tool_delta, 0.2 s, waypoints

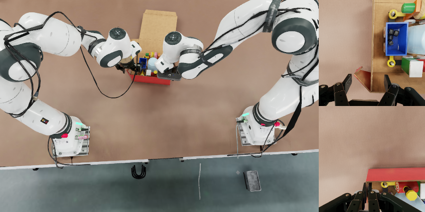R 49 1060 523, 0 100 -1, -99 0 13, 6. L -185 1060 549, 0 100 0, 99 0 -13, 70. Camera 1139, -1 95 31, 100 1 0

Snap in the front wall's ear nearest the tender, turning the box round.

R500500500500500500494 L500500500500500500496
